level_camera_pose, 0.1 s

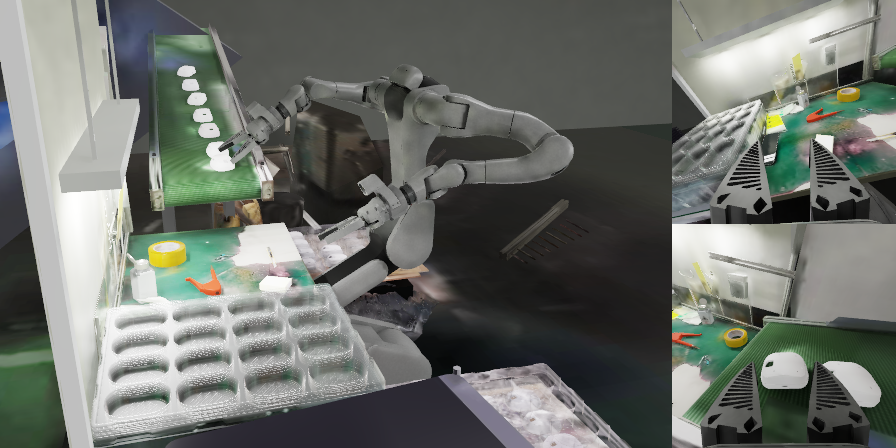R -392 535 2201, -76 55 -35, -52 -18 84, 103. L -25 613 1575, -87 38 -32, -22 28 93, 85. Camera 1064, 0 34 94, 100 0 0
R402634800424555465448482584103 L494653644413538468478528593085

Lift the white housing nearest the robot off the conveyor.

R400636800424555465448482584102 L494653644413538468478528593084
